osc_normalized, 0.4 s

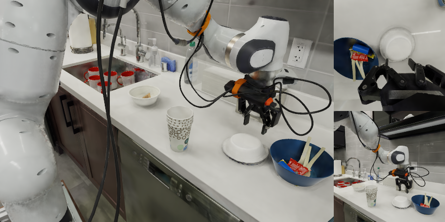R 644 -97 94, 7 -1 -100, 0 100 -1, 66. Camera 13 -455 539, 52 69 -50, 80 -60 0

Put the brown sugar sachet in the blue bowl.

[-0.063, 0.358, -0.002, 0.005, 0.014, -0.081, -0.50]
